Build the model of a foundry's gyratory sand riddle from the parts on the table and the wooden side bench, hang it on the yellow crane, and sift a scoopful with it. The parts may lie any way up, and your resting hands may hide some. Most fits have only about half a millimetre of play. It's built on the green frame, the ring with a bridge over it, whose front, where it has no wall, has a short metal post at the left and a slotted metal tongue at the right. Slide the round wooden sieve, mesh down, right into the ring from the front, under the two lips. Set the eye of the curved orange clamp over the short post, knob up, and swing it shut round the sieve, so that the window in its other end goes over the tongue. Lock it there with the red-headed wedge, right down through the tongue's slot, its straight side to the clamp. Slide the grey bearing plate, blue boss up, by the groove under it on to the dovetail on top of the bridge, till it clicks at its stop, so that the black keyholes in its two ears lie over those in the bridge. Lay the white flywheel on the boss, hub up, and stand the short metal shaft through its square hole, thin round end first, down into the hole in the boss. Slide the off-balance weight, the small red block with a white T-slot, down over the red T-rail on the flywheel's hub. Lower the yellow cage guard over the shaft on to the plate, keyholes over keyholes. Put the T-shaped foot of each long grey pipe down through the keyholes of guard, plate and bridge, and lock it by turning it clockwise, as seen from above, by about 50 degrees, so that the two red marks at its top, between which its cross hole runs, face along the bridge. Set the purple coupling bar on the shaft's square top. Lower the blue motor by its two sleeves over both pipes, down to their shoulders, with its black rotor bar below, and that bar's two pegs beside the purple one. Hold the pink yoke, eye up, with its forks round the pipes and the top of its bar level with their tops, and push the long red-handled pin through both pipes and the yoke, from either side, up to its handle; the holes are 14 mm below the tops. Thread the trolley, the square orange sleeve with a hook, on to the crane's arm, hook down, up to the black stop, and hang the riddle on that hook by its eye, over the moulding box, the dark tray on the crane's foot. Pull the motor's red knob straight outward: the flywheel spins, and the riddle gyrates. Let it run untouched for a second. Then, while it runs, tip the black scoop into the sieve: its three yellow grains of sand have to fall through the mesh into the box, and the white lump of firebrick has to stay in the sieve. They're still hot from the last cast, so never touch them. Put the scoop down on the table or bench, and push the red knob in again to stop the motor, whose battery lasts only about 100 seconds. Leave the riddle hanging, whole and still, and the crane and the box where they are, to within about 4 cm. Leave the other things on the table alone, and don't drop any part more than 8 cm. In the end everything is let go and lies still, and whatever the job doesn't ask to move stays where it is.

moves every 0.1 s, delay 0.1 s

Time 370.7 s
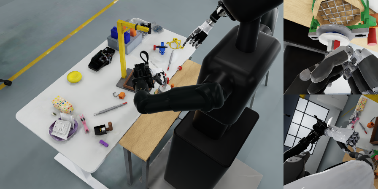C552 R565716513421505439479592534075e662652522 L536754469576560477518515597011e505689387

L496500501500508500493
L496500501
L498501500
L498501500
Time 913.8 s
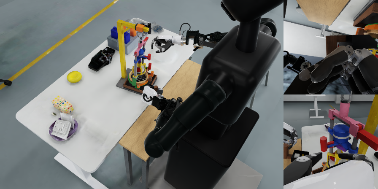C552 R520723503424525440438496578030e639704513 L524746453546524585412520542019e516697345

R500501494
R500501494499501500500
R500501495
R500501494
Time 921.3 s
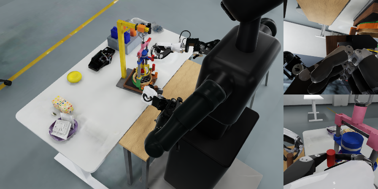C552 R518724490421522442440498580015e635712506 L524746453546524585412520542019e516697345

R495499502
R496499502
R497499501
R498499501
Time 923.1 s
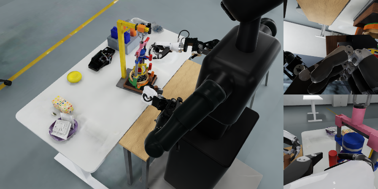C552 R516723491421522442441498581029e634712506 L524746453546524585412520542019e516697345

R505499503
R509498506
R511497509
R510498508
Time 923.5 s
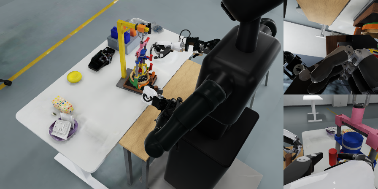C552 R518723492421521442441498581029e636711507 L524746453546524585412520542019e516697345

R509498507
R508498507
R507498506
R506499506
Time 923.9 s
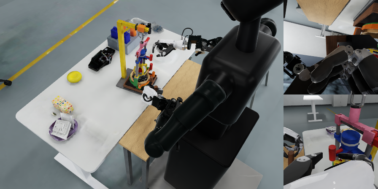C552 R522722495421522443441498581029e639710508 L524746453546524585412520542019e516697345

R506499505
R506498505
R504498503
R504499503
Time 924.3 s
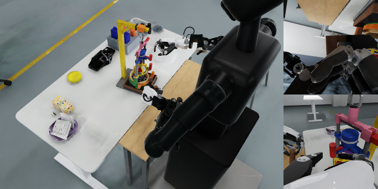C552 R524721496421522443441498581029e642709509 L524746453546524585412520542019e516697345

R504499503e504494506
R504499504e504493506
R503497505
R503497504
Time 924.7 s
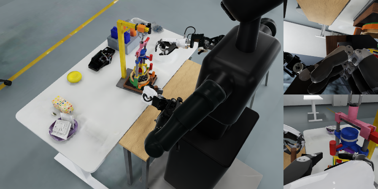C552 R525721497421522443441499581029e643707510 L524746453546524585412520542019e516697345

R503497504
R504498503
R504498503
R504499503
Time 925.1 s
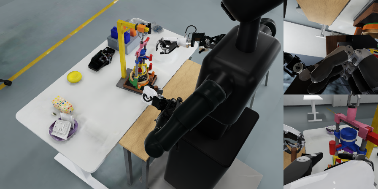C552 R527721498421522443441498581029e645706511 L524746453546524585412520542019e516697345

R504499504
R504499503
R502499502
hold
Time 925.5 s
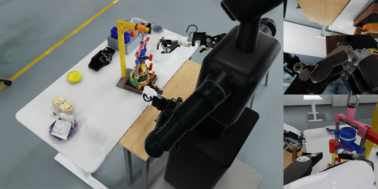C552 R528720499421522443441498581029e646706511 L524746453546524585412520542019e516697345

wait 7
R495501497
R491502494
R490502493
R490502493
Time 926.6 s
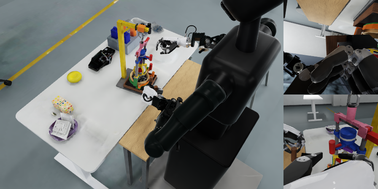C552 R526721498421522443441498581029e644707511 L524746453546524585412520542019e516697345

R490502494
R490502494
R491501495
R493501496501499500500
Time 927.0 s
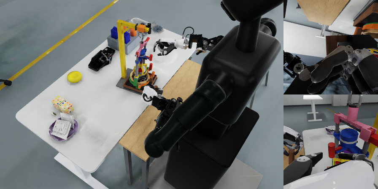C552 R523722496421522443441498581029e640708510 L524746453546524585412520542019e516697345

R494501496
R494501496
R494501496
R495501496
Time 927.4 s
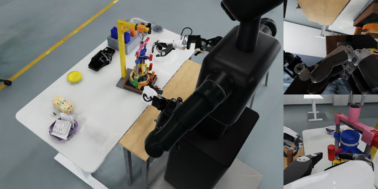C552 R520722495422522442440498580029e638709509 L524746453546524585412520542019e516697345

R495501496
R495501497
R495501497
R497501498
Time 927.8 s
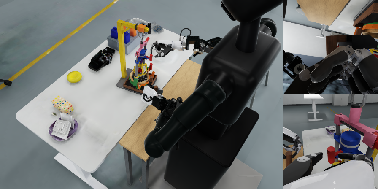C552 R519723494422522442440498580029e636709509 L524746453546524585412520542019e516697345

R497501498
R496501497
R496501497
R496501497
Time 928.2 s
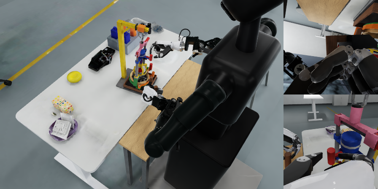C552 R518723493422522442440498580029e635710508 L524746453546524585412520542019e516697345

R496501497
R495501496
R495501497
R497500498
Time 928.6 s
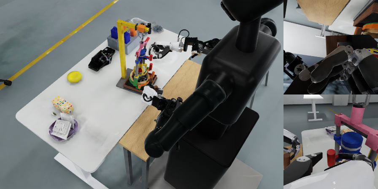C552 R516723492422522442440498580029e633710507 L524746453546524585412520542019e516697345

R499500499500500500468
R499500499500500500468
R499500499500500500488
R499500499500500500488
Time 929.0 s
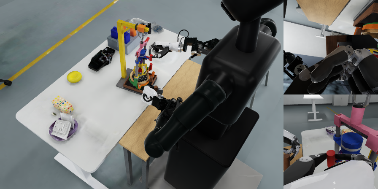C552 R516723491422522442440498580015e633710507 L524746453546524585412520542019e516697345

R500500500500500500488
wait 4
R498500501
R497500501
R496500501
R495499501
R496499501
